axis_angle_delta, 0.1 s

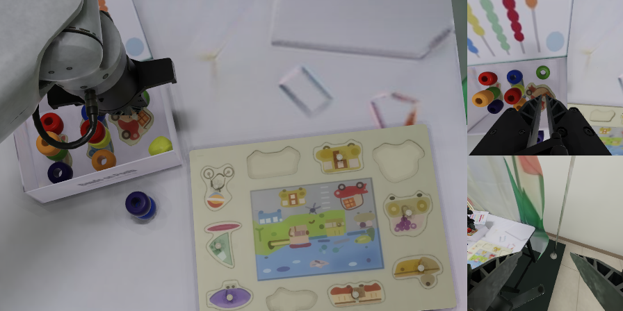R 354 -396 328, 75 31 -58, 38 -92 0, 78. L 432 237 63, -1 0 -100, 21 -98 0, 6. Camera 154 6 858, 27 13 -95, 4 -99 -12

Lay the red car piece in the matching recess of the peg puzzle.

left position: 0.2 0.2 2.9; rotation: 0.23 -0.97 0.12 0.4; gripper: 0.0
